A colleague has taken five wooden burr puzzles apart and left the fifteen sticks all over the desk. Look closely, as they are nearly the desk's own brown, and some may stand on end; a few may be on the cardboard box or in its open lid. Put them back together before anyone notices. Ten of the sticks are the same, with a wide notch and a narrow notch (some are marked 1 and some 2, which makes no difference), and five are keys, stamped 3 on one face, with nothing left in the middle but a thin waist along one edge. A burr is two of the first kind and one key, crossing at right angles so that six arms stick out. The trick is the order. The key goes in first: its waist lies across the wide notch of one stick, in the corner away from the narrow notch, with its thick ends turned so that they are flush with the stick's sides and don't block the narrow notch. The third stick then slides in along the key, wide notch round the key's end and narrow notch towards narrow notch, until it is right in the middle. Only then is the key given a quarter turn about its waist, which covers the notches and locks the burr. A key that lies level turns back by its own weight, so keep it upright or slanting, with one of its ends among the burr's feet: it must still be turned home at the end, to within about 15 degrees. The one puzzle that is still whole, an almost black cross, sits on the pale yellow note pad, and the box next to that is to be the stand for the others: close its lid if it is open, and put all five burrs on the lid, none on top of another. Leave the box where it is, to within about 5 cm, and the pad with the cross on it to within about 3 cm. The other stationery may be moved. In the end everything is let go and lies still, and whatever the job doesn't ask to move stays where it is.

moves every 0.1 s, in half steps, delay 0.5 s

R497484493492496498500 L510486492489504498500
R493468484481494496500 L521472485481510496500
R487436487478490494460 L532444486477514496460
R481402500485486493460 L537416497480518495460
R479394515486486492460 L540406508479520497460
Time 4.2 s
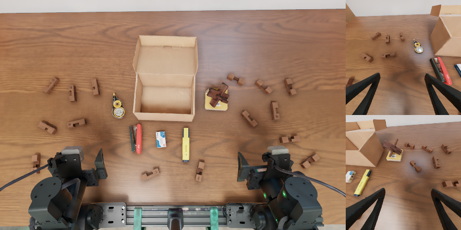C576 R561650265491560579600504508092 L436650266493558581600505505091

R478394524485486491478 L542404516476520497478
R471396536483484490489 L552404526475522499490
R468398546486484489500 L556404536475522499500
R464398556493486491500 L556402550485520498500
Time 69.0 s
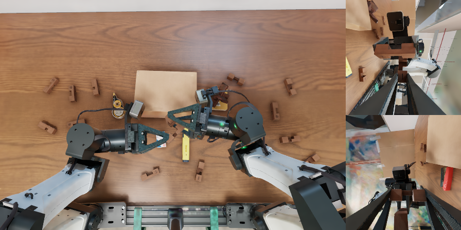C576 R498628286402504518503600493061 L499625272600502506501400501018

hold
hold
hold
hold
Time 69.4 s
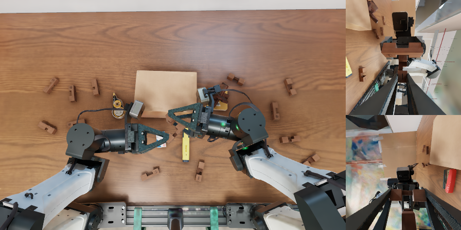C576 R498624286402501521501600498061 L499625272600502506502400501018

R499504490500496500490
R498504485501494503490
R498504480501492503490
R495508481496490502490
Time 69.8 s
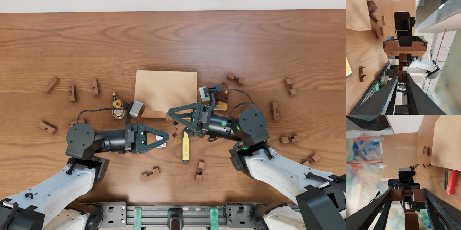C576 R498624287402501522501600498061 L499625272600502506502400501018

R496514479493490503490
R495516478493488503490
R495518481490490501490
R497516486489492498490
R496512491491494499490
R497510493493494500490
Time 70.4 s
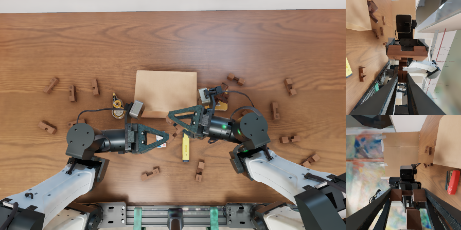C576 R498623284402498520498600503061 L499625272600502506502400501018

R497510493493494500490
R499512495494496499490
R499510495494496499490
R499506497
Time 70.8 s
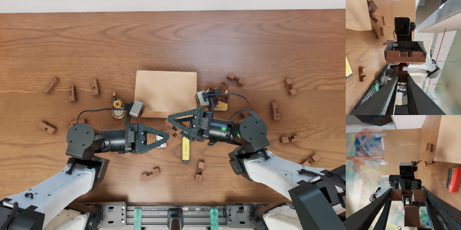C576 R498624283402498518498600501061 L499625272600502506502400501018

R500506500
R500504500
hold
hold
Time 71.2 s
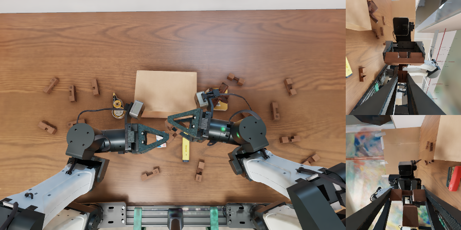C576 R498624282401498516498600499061 L499625272600502506502400501018

hold
hold
R501498503499498502490
hold
